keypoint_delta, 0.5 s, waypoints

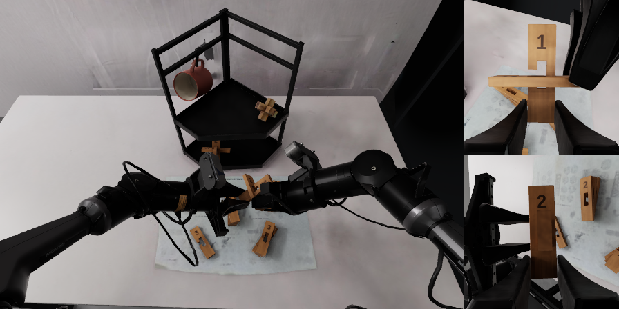R 58 504 225, -72 68 13, 69 71 11, 24. L 14 529 248, 85 49 19, 27 -9 -96, 24. Camera 715, -1 82 57, 100 1 0

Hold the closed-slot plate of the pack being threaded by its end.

R500499501509509502492491499 L503496502497502511503500487
